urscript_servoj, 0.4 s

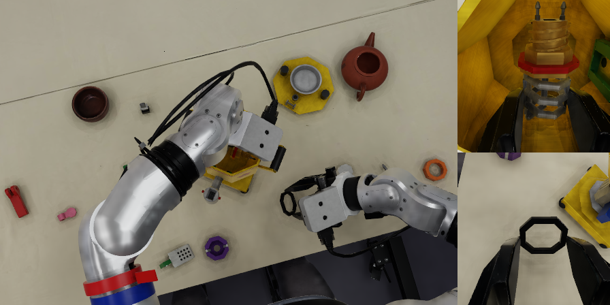R joints -29 -83 49 -30 25 4 35, 200 -90 60, 13 70 -70, 96 10 28, 38. L joints -107 24 -94 26 -21 22 -77, 316 7 106, -1 -1 -100, -83 56 0, 33. Camera 139 34 833, 21 -5 -98, -22 -97 0
servoj([-0.5141, -1.4542, 0.8572, -0.5168, 0.4350, 0.0642, 0.6063]) # right
rq_move(134) # right
servoj([-1.8744, 0.4270, -1.6409, 0.4492, -0.3700, 0.3829, -1.3436]) # left
rq_move(149) # left

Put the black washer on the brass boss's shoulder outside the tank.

servoj([-0.2498, -1.3537, 0.8010, -0.2399, 0.7004, -0.4277, 0.4155]) # right
rq_move(255) # right
servoj([-1.8926, 0.4159, -1.7158, 0.4655, -0.4396, 0.3555, -1.2937]) # left
rq_move(255) # left
